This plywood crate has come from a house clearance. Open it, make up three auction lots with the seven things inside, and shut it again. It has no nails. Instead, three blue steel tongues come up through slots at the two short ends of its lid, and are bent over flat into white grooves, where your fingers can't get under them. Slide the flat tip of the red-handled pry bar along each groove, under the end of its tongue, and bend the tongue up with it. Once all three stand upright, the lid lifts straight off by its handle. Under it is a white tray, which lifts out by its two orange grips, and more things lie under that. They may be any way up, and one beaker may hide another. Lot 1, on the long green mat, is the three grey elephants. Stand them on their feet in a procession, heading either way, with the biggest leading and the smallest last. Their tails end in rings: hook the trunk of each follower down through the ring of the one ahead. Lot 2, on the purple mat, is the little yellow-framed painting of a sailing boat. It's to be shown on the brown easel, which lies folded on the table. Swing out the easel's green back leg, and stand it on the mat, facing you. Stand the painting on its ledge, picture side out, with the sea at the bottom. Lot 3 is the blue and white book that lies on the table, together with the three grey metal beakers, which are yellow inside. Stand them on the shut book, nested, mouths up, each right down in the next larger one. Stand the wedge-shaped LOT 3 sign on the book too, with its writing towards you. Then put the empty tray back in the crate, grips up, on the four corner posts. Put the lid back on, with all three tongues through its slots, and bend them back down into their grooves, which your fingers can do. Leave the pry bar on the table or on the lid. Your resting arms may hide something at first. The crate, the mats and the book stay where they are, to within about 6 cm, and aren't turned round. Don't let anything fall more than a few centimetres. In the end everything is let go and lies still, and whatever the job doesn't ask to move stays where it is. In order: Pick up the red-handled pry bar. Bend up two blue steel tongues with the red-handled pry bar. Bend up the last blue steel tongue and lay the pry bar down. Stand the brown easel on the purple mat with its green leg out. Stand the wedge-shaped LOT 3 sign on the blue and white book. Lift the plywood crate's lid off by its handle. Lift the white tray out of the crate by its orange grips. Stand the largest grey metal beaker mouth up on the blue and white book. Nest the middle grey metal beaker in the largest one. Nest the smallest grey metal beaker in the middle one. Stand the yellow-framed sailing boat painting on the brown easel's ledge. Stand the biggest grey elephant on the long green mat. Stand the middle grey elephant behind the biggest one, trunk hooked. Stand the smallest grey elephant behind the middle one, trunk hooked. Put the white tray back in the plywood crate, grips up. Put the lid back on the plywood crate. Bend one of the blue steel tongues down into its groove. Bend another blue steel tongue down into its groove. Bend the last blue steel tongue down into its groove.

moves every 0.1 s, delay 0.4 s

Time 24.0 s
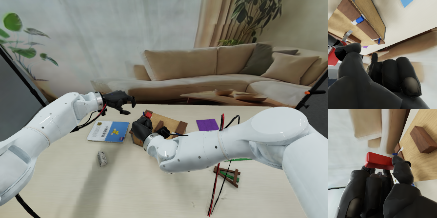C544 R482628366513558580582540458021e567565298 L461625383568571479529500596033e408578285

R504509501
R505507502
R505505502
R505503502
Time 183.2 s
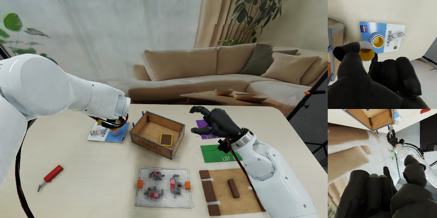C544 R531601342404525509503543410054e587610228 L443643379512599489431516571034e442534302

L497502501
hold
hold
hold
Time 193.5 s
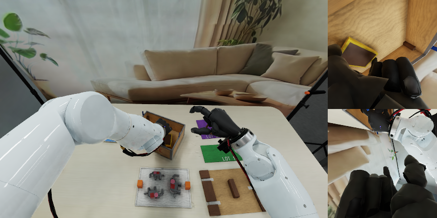C544 R531601342404525509503543410054e587610228 L497660369500600500511500599070e458547301

L497450481498508490490
L496452475499511486490
L494456470498511485490
L495456470498511485490
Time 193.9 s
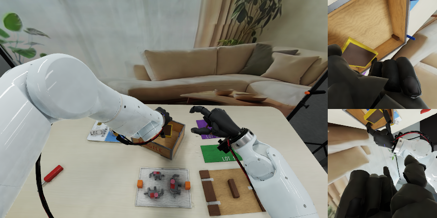C544 R531601342404525509503543410054e587610228 L497640368503600499514500599070e453529300

L494456471498511485490
L493455472498511485490
L492455473498511485490
L493455473498511485490
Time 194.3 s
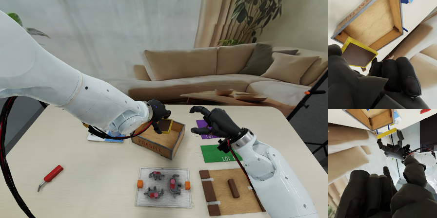C544 R531601342404525509503543410054e587610228 L495620357524597495530497595070e438513294

L496474485499506491490
L498493496
hold
hold
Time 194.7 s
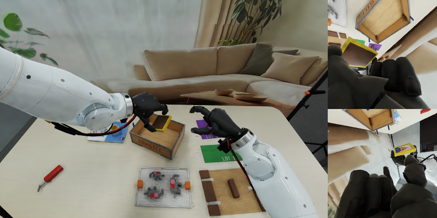C544 R531601342404525509503543410054e587610228 L493602346543589486545492589070e424505287

hold
hold
R496500496506496496528 L500502496495500500490
R492499491512493492528 L499504492490499499490
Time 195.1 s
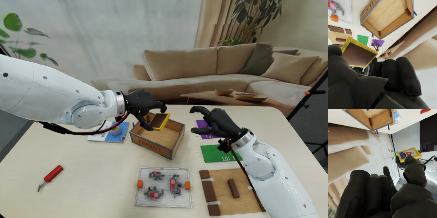C544 R531601342404525509503543410054e587610229 L492600345545588486545491589070e421503284

R490499491514492491513 L497503493488498499490
R490499491514491491500 L497503494488498499490
R490499491513491491500e517490512 L498503494489498499490
R490498491513492490500e523486512 L498504494488498499490
R489501490513491489500 L499504493488499499490
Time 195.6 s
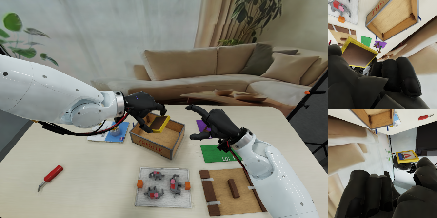C544 R528601339406533505515554417081e589609230 L491602341546585475544502590070e420504284

R489499489514490490500 L498504494489499500490
R490498490514491491500e517486514 L498504494488498500490
R490498491513492491500e522482514 L498504494488498499490
R489501490513491490500 L498504493489499499490
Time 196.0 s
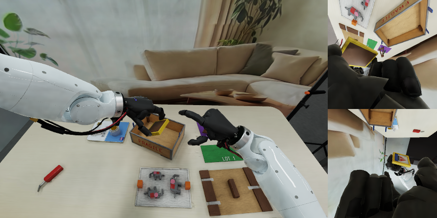C544 R524601336411545502531565430082e593606234 L491603338548580463543516589070e420504285

R488499489514491490500 L498504493488499499490
R489498489514491490500e516483515 L498504494488498499490
R489497489514491491500e518480516 L498505494489498500490
R489499489514491490500 L498505493488499500490
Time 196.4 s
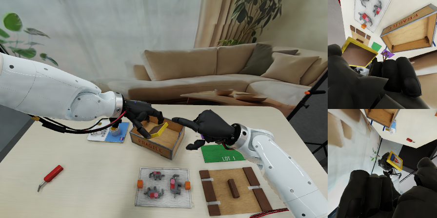C544 R519600331419558501551572452082e600601240 L490606334549570448541534585070e420506286

R488499489513491490500 L497505493488499499490
R489497490514491490500 L497505494488498499490
R489497489514491491500e508485515 L497505493488498500490
R489497489514491491500e508484515 L497505493489499500490
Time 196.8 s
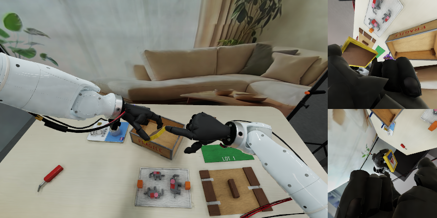C544 R515600327428569504566571474082e604595245 L489607330551559437539549578070e420508288

R489499489514490490500 L498505493488499500490
R488497489514490490500 L498505493488498499490
R488497489514491490500 L497505493488498499490
R488497489514491491500 L497506493488498499490
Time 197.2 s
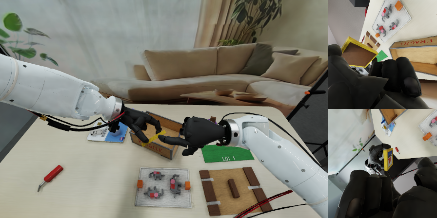C544 R511600323436576510576565493082e606592250 L488609327553548430538560570070e421511289

R489498488514491491500 L497506494488499500490
R489497489514491491500e503487514 L498505493488499500490
R488497488514491490500e502486515 L499504493489499499490
R489498489514491490500 L499505493488498499490
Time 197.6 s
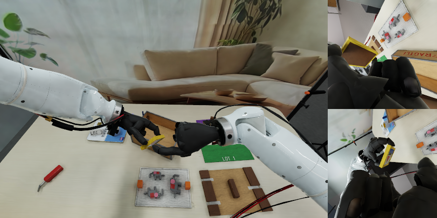C544 R506600319447583519585549519082e608587256 L487612323556532423537573558070e421515292

R488498488514491491500 L498505493488498499490
R488497488513490491500 L498505493488499499490
R487497487513490490500 L498505493488498499490
R487497488514491490500 L498505494489498499490
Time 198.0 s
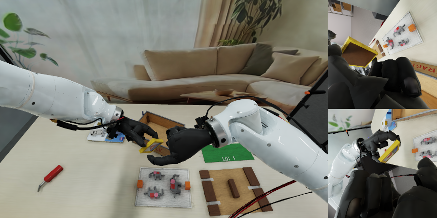C544 R502599315457585531587531538082e608583261 L486614320557517420537582544070e420520294

R487497487514490491500 L498505493488498499490
R487497487514490491500e496484519 L498505493488498500490
R487497488514490491500e495482520 L498505493488499500490
R488498489514490490500 L498505493488499499490
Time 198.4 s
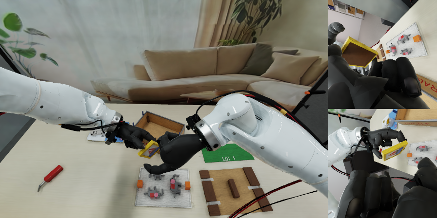C544 R498599311465584542585509552082e606579267 L485616316559502419537588529070e419526296

R488499488513491491500 L498505494489498499490
R491499491508494495500 L499503496493499499490
R494502496504496497500 L500502498496499499490
R495504502503498498500e497491507 L500501499496499500490
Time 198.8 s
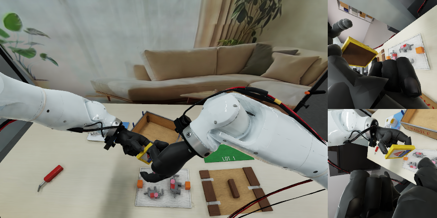C544 R493599307470579554577486563082e604574274 L484617312561487422537592513070e418531297

R495505502503498498500e497491507 L499501498496499500490
R496505503503498498500 L500501499496499500490
R495505502503498498500 L500501499496500500490
R495505502503498498500 L500501499496500499490
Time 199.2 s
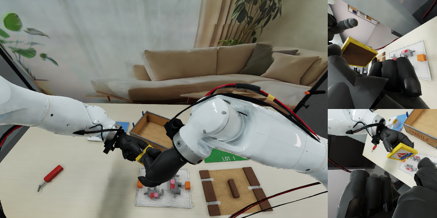C544 R490600305471575559571476566082e601572278 L483619310562480424537593506070e418535297

R496503501
R498501500
hold
hold
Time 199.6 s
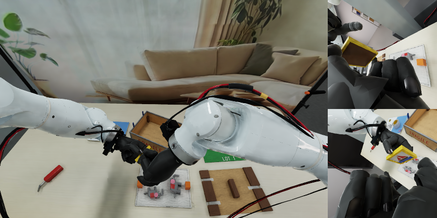C544 R489602306472573562569471566082e600570280 L483619309562475426538593500070e417537297

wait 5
R496505506499501500500
R494510512499502499500
R494511513499502499500
R496507507
R497506506
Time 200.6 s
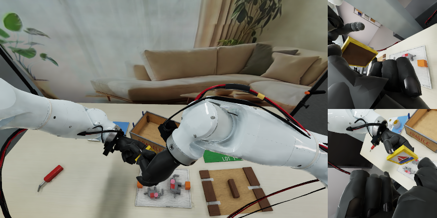C544 R488602307472573562569471566082e599570281 L483619310562474426538592500070e417538297

R498507506500501499500e498495504
R498507506e498494504
R499503503
R499504503
